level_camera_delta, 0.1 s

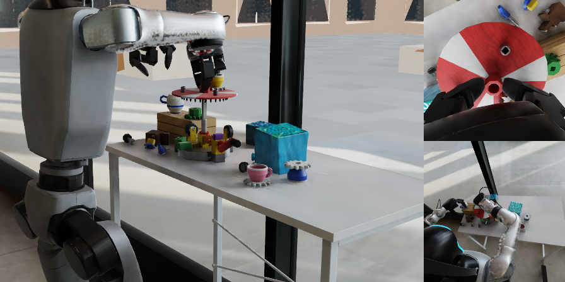R -18 198 1458, 0 100 5, -28 -5 96, 23, tips -25 64 124, -24 93 117, -53 38 50. L -136 165 1523, 36 80 -49, 93 -27 24, 45, tips 23 55 123, 26 107 126, 50 39 48. Camera 372, 0 22 97, 100 -1 0

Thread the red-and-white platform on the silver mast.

R499506501500500500477t500500500i500500500m500500500 L500500500500500500507t500501500i500500500
